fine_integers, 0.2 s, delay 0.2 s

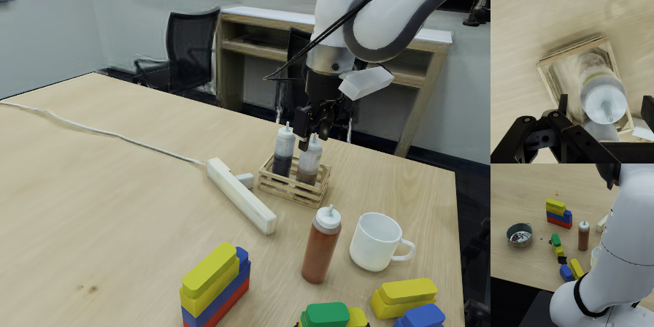R 581 34 156, 0 0 -100, 17 99 0, 73. Camera 353 608 494, 49 -67 -56, -79 -61 5
58079,3447,15602,2630,31283,16,7267

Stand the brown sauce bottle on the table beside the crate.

58084,3402,13311,2760,31302,-56,3293
